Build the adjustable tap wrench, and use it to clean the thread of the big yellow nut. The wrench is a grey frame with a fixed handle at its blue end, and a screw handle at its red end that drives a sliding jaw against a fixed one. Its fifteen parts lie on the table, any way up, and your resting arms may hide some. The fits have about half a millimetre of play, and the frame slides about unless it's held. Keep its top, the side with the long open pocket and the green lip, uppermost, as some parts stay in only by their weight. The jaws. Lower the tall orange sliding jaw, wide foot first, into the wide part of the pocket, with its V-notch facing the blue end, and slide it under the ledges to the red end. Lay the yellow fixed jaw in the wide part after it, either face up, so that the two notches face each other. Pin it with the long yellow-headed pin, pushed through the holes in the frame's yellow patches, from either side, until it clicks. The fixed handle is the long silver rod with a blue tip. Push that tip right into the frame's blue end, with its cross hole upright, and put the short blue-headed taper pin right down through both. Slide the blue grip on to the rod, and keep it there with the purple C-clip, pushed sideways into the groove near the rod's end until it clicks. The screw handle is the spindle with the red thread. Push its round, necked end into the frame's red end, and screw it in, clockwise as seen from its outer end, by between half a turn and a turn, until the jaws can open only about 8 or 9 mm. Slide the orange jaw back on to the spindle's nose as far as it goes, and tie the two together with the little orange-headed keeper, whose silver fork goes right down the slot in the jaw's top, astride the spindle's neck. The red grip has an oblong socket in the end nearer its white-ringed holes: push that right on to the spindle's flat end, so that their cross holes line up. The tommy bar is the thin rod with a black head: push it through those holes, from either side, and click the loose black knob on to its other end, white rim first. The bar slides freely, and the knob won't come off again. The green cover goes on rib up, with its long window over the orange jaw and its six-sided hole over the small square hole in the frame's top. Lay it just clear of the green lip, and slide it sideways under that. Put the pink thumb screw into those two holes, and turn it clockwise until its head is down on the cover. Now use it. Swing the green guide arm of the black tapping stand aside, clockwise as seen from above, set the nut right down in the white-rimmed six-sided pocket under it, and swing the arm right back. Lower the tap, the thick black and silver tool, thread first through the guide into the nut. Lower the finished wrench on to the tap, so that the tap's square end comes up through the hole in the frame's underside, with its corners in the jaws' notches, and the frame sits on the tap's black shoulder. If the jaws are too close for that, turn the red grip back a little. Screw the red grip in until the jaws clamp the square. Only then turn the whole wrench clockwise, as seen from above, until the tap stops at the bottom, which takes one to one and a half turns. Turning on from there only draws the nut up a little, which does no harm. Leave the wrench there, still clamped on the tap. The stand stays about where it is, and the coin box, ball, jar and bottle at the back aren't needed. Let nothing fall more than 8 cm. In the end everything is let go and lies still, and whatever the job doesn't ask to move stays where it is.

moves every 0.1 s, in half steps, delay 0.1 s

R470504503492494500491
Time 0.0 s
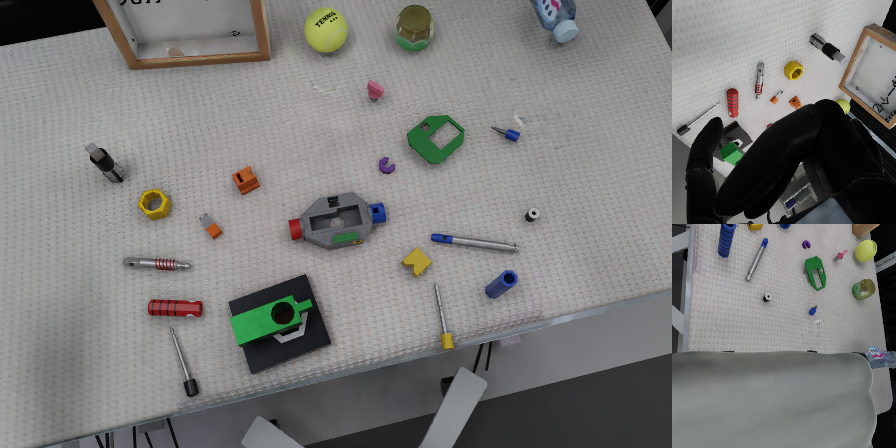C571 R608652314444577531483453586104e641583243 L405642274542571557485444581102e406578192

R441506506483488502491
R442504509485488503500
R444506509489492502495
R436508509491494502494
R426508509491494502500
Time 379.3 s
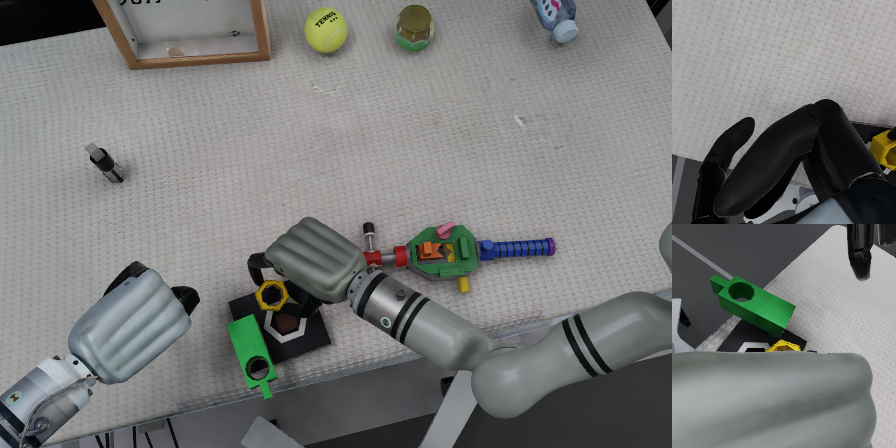C571 R482677284440568458429477566038e586617276 L448663278488596523588499548049e407569215

R514500477498478489490
R511500480498482491490
R510504486495480488490
R508506483493476486490
R504504493496484491490
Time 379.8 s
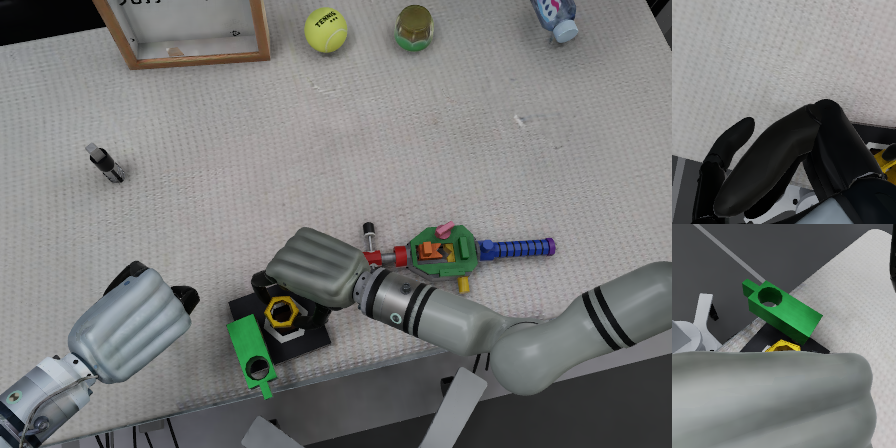C571 R485678279454571447417486554038e588609281 L448663278488596523588500548049e407569215

R501506494496482491490
R503512497493474486490
R501512504495474486490
R499512506497478487490
R499512504497480489490
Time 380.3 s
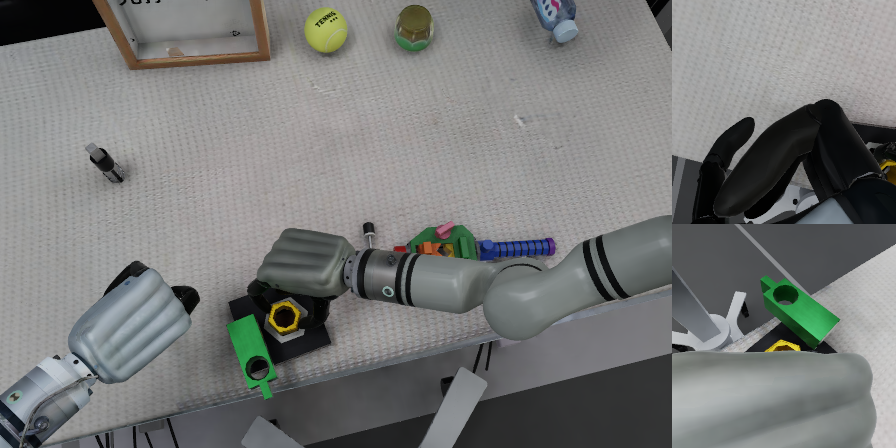C571 R486680278473572436407498537037e586601285 L448663278488596524588500548049e407569215

R499506504497488495490
R502506500
R500502498e491492504
Re490490506
R501500504
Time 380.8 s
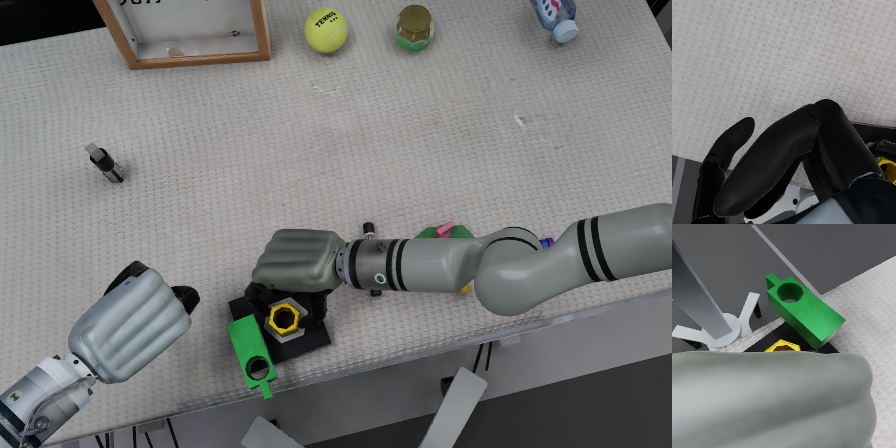C571 R485681278479571432405502531037e585601286 L448663278488596523588500548049e407569215

hold
hold
hold
hold
hold
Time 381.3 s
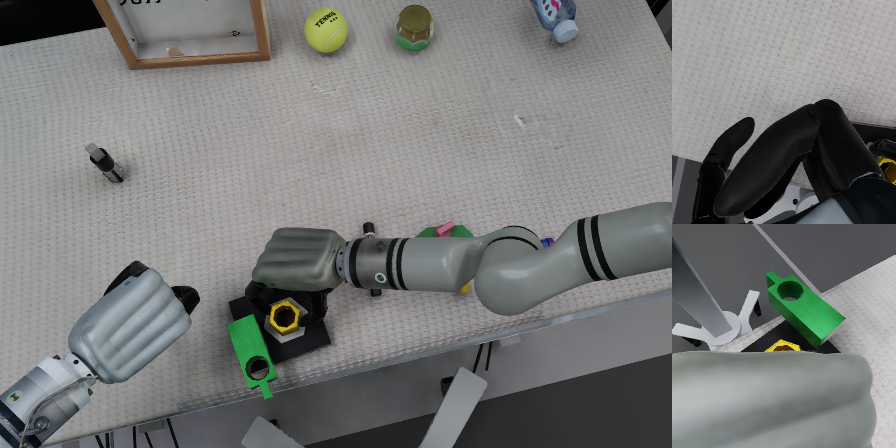C571 R485681279480571433405502531037e585601286 L448663278488596523588500548050e407569215

hold
R500502502497502495490
R500502502494502492490
R498500500490502491490
R500502500490502489490
R500506500495502495490
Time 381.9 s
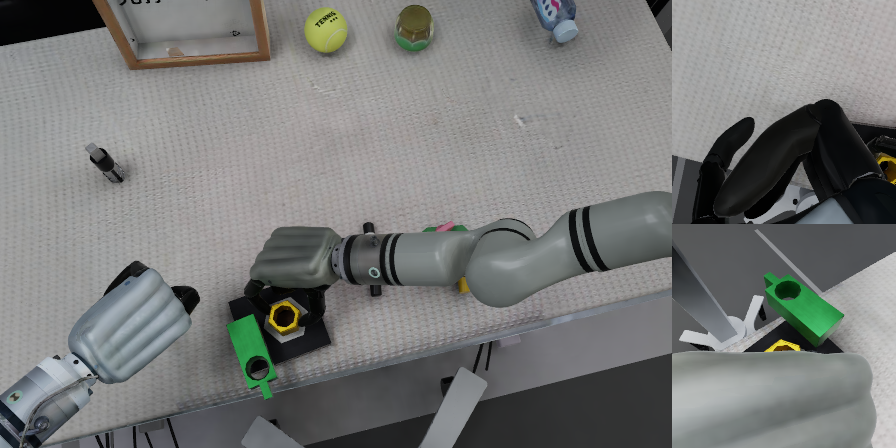C571 R485682279482569429405508532037e582598287 L448663278488596523588500548050e407569215

R500510500
R498508500
R496502501
R498502500503500503490
R500502498506500508490
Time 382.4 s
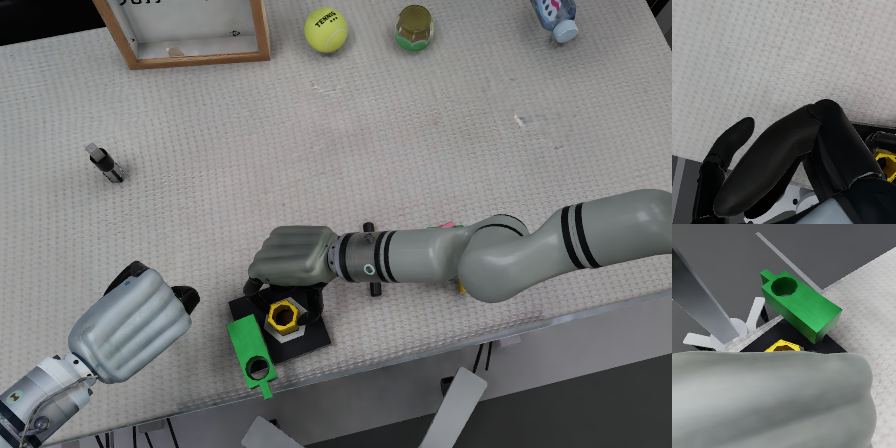C571 R485683279483568429406510532037e581598287 L448663278488596523588500548050e407569215

R502504499508500510490e529534484
R502506499506500510490
R500504498
hold
hold
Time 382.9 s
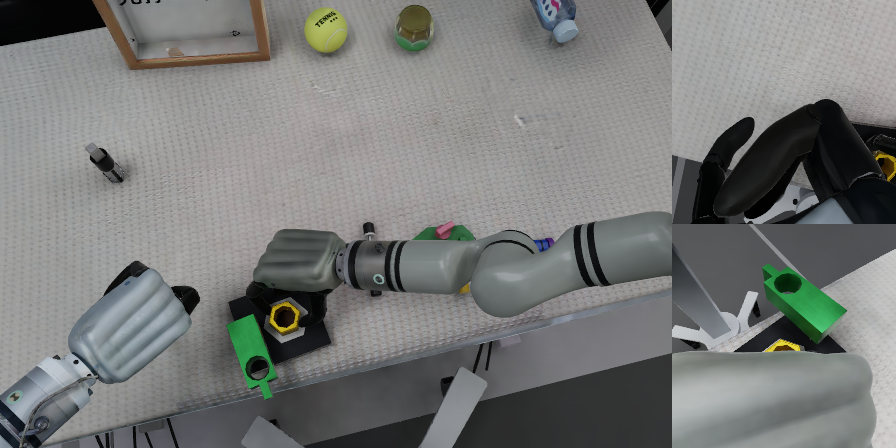C571 R485684279479570432405502532037e586604284 L448663278488596523588500548050e407569215

hold
R500506500
R500510498
R500506498500500500514
R500502500500500500508
R500502500500500500505
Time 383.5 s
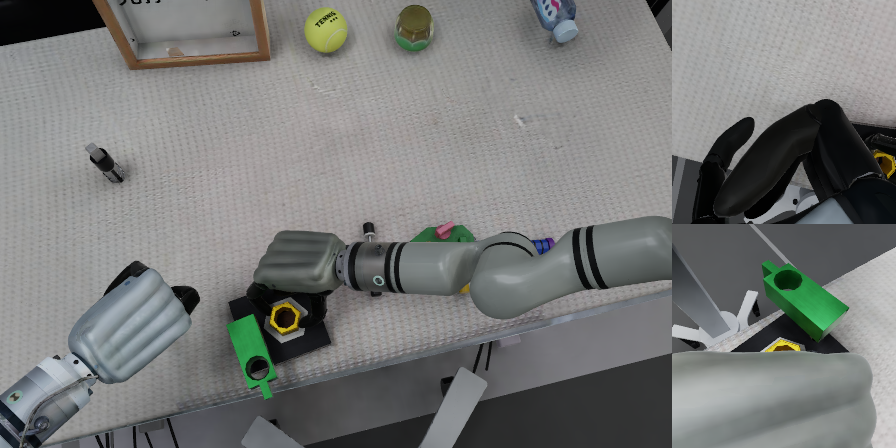C571 R485685279479570432405502532038e586606283 L448663278488596523588500548050e407569215

hold
hold
hold
R502498500498500500513
R502496500498500500513
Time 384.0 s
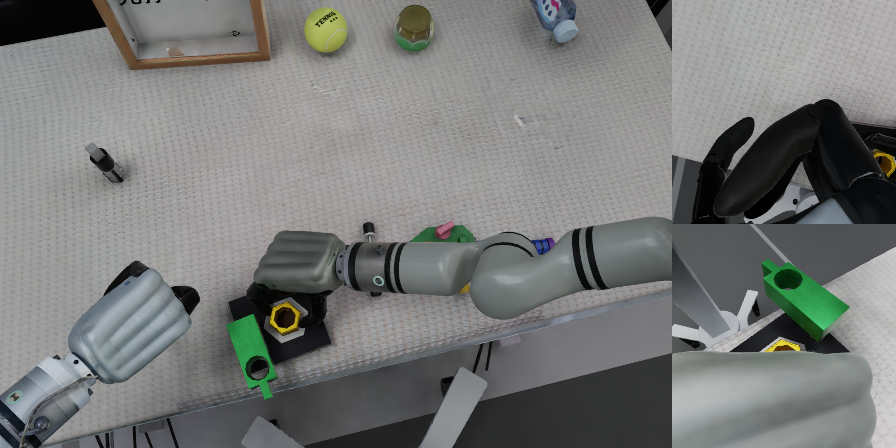C571 R485685279479570432405502532039e586606283 L448663278488596523588500548050e407569215

R502488507500500500508
R502478507500500500505
R503466511
R504460516
R503476511
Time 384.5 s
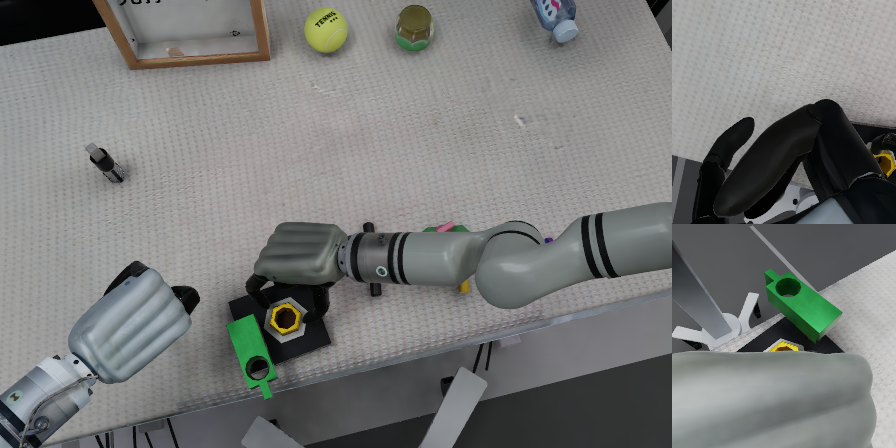C571 R486680281479570432405502532046e587602285 L448663278488596523588500548050e407569215

R501492502
R501498496
hold
hold
R527496509510500502500 L514502475495500486500
R555492520519502505500 L529504447492502473500
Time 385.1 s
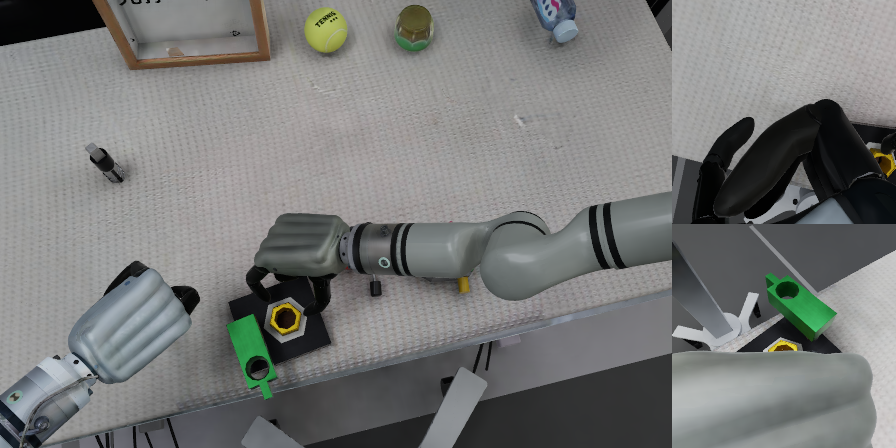C571 R487678282478571433405501532046e588599286 L448663277489597523588498548050e407569214

R545494519514504503500 L521504458494502482500
R541494518506502501500 L520506460497502487505
R552490521506500501500 L529506447496502484505
R563492528508502500500 L534514436494502484505
R564492526 L533518440494500482505
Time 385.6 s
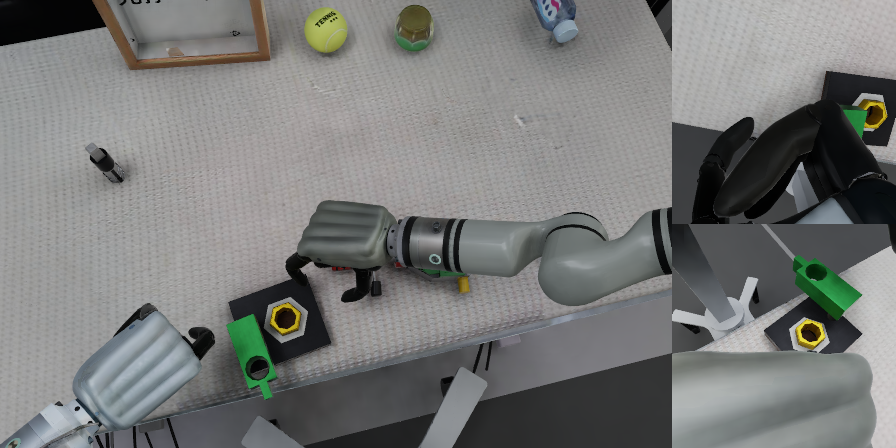C571 R500676287476576440406496534046e600596284 L455665265505598518587487547051e406574211

R566492526 L533526442495502480505
R561494527 L529524449496502483500
R559494527500496498500 L520530468495502486500
R563490528497496497500 L513538481495500486500
R553494525501496496500 L509532490498500489500
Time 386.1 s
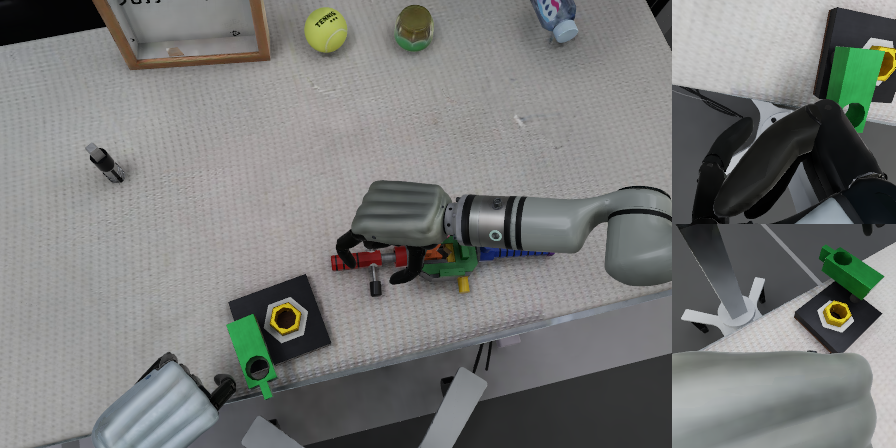C571 R516673293475574438406497535046e607587284 L461672253520597513585477547052e407584207

R543494519493496496500 L512530493
R545492517483496496500 L513534499
R531496516493494496500 L523522499
R509500504 L533506502
L542498506
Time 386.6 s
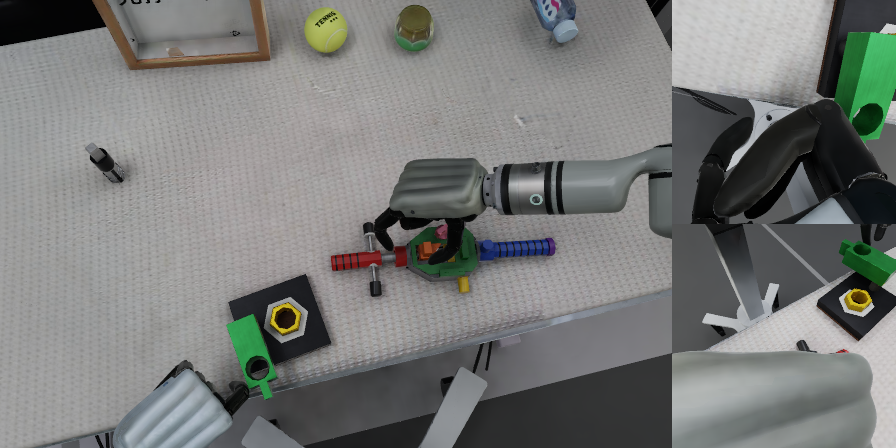C571 R526672297479570432405503532046e603578286 L465679252523597513585474546052e409593207

L547500509
L547500518
L545500525
L539498532
L534498537
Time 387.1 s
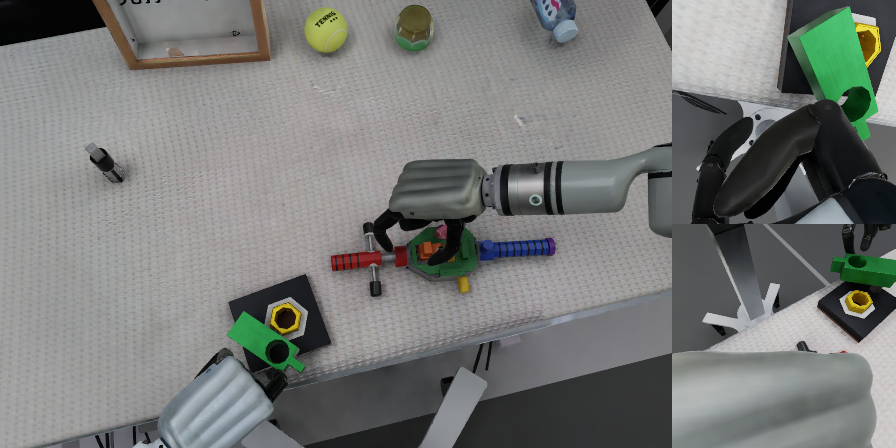C571 R525672297479570432405502532046e603578286 L476679256523597513585474546052e410596209

L526498544
L522498546
L513498540
L508498535
L502492525
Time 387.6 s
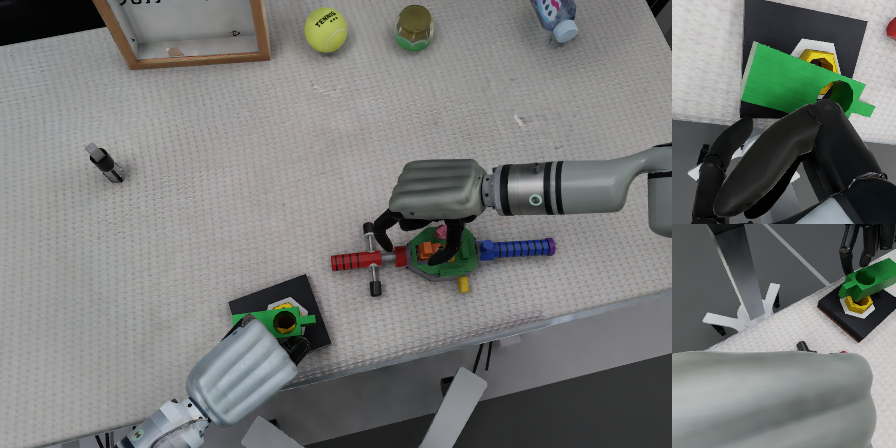C571 R525672297479570432405502532046e603578286 L481679266523597512585474546052e411597214

L500484516
L499476506
L496472499
L497476497
L497482495
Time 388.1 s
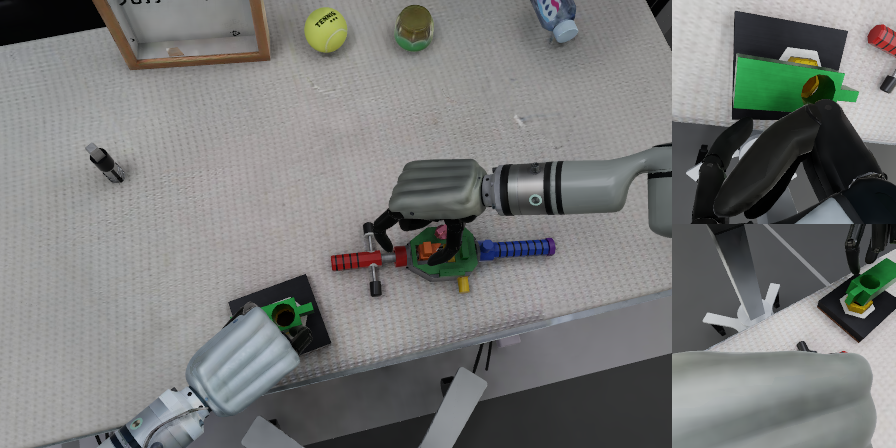C571 R525672297479570432405502532046e603578286 L482675268523596513585473546052e411594216

L497486497
L495486497
L495486497
L497486497
L497492497
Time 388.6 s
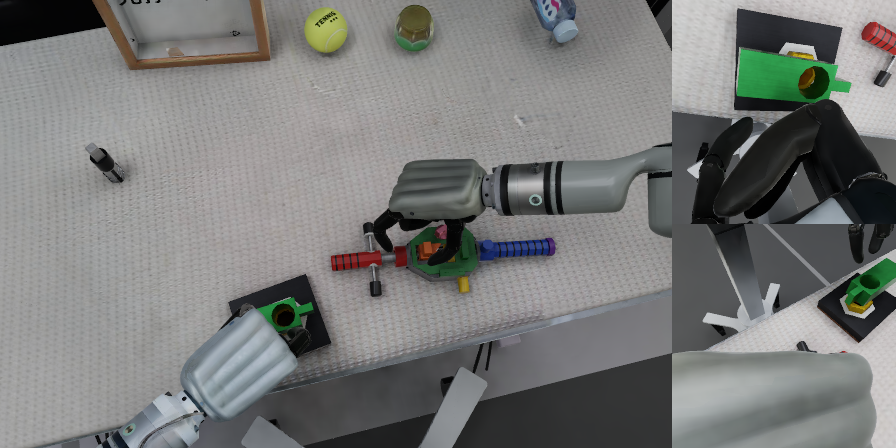C571 R525672297479570432405502532046e603578286 L482671266523596513585473546052e409591215

L496496499
hold
hold
hold
L502504492500484500500
L506508485500468500500
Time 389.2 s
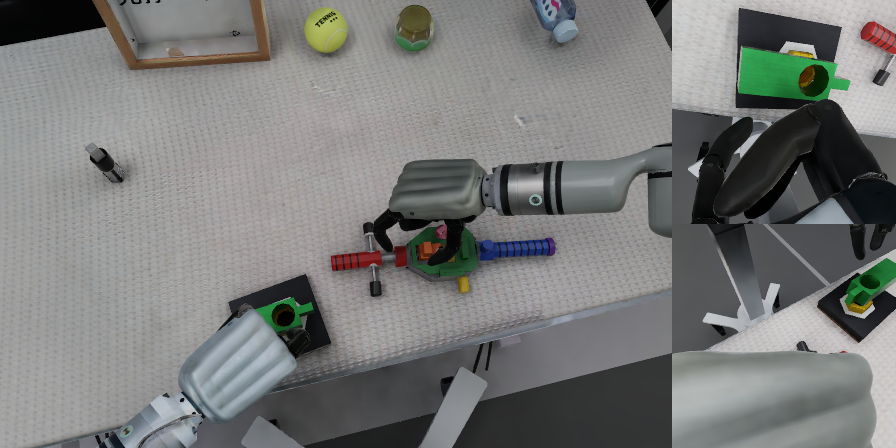C571 R525672297479570432405502532046e603578286 L481670266522597514584474548052e409591213

L513516479495464497500
L513520482497464495500
L508534492497478495500
L506544501497492495500
L500528516
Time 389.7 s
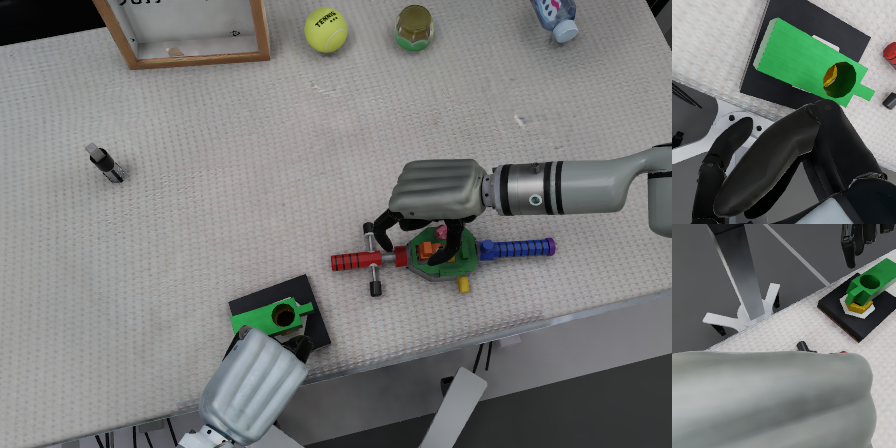C571 R525672297479570432405502532046e603578286 L483677263519597518570474567052e413603198

L504506526
L503492523
L503488515
L500460498
L497436485
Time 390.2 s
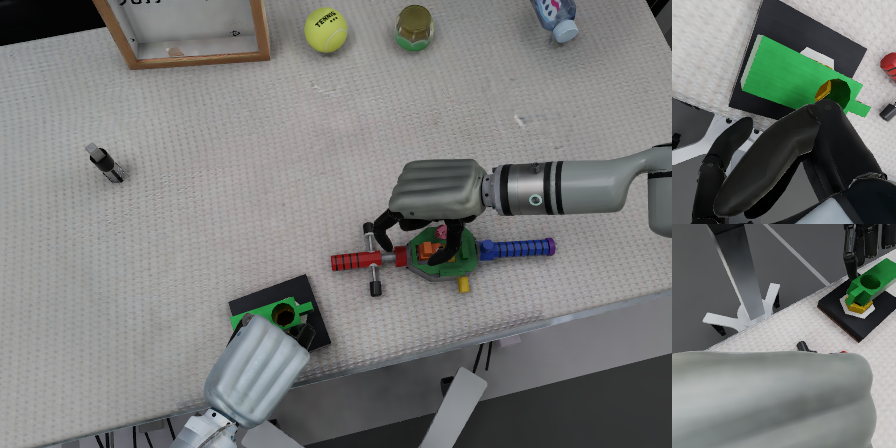C571 R525672297479570432405502532046e603578286 L483676266519597517570474567052e413604200

L497460487
L497492495
L499502498
hold
hold
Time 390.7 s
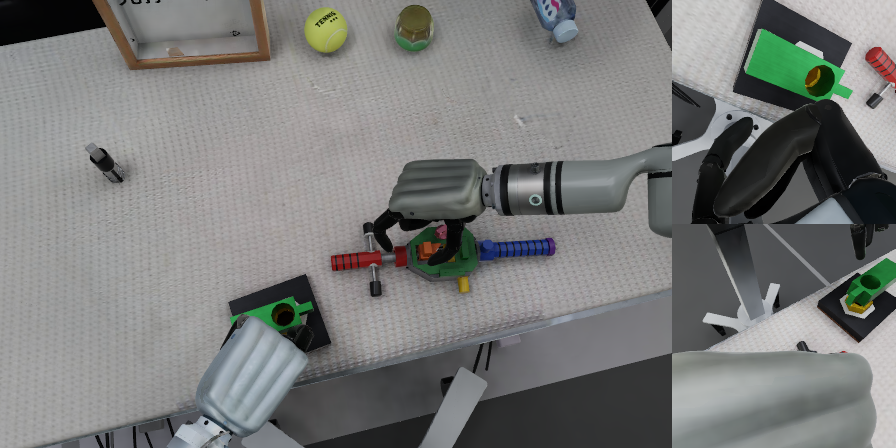C571 R525672297479570432405502532046e603578286 L483670265519597518569474567052e411600198

L499522494
L501542488
L503544495
L504534507
L502518517
L503504523
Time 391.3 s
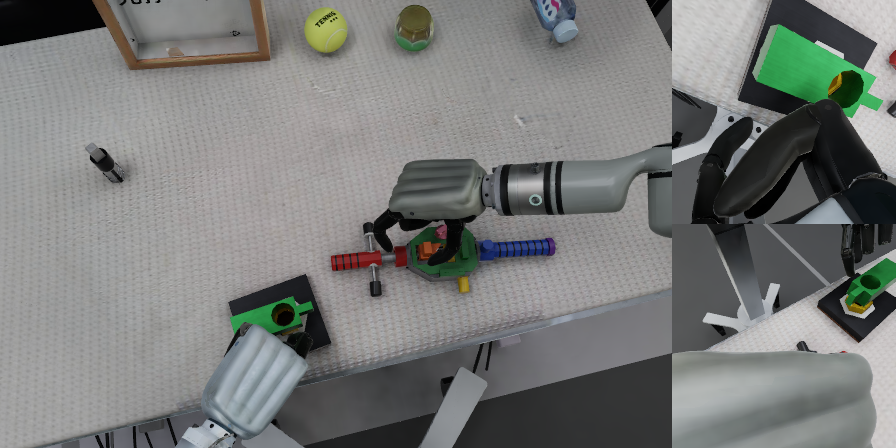C571 R525672297479570432405502532046e603578286 L483679264519597517569475567052e414605199

L502490519
L502484511
L500460498
L499440485
L498460489
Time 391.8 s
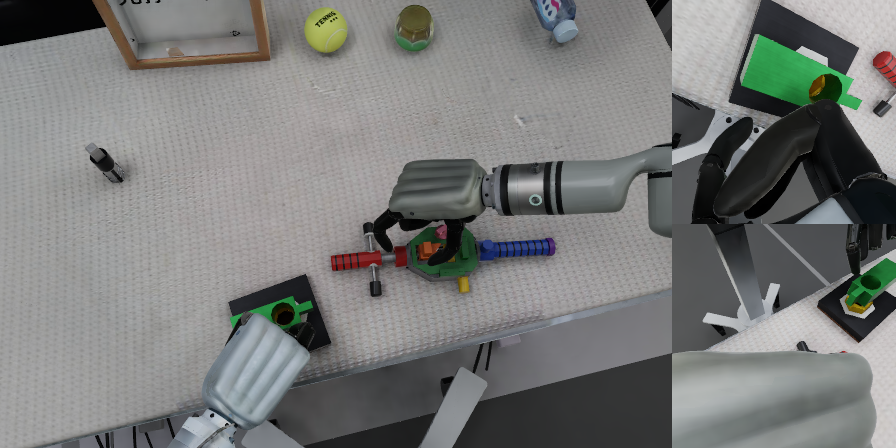C571 R525672297479570432405502532046e603578286 L483673266519597518570474567052e413603200

L497490495
hold
hold
hold
L493494504496490491500
L485488509493480480500
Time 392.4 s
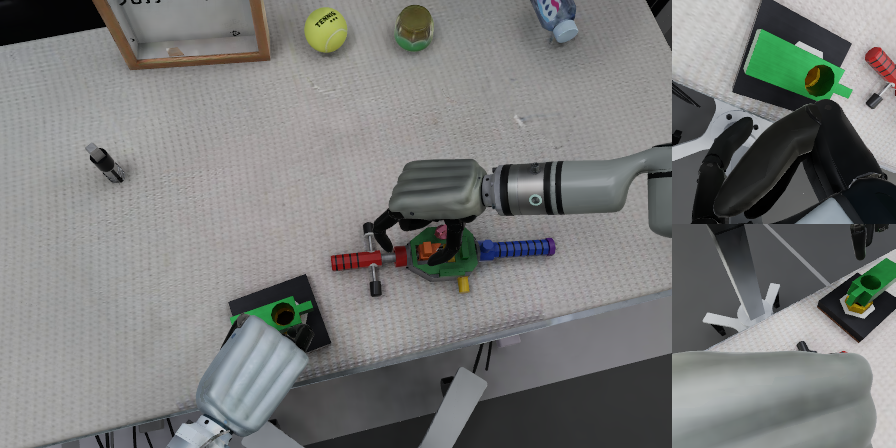C571 R525672297479570432405502532046e603578286 L483670265520596517568474568052e411600198

L470484523492474475500
L459486531492474475500
L449486541493476478496
L442488545495476480500
L457490535497484489500
